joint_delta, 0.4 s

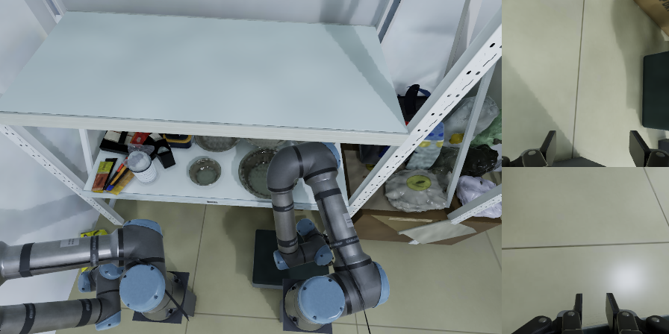R joints -71 -167 -140 11 64 120, 228 -440 -312, -24 -55 -80, -97 15 19, 26. L joints 19 -158 -145 -12 86 100, 125 357 -267, 30 -65 -70, 6 -72 69, 71. Camera -88 -47 1029, 52 2 -85, 6 -100 2

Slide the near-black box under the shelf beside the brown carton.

R511501498499509510515 L506496503499500505504
